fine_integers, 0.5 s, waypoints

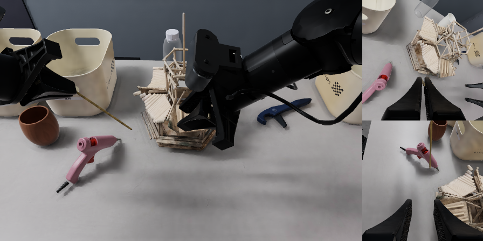R 265 -11 192, 15 68 -71, 99 -7 14, 30. L 281 182 231, 60 -48 -64, -3 -81 58, 2. Camera -18 -2 463, 71 0 -71, 2 -100 1
26468,-1098,19201,-18403,-18110,-8865,2980,28111,18178,23131,24040,2210,8094,197

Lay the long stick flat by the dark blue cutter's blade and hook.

26410,-994,19330,-18354,-17984,-8884,2988,25923,11125,23316,23286,-1019,8423,0
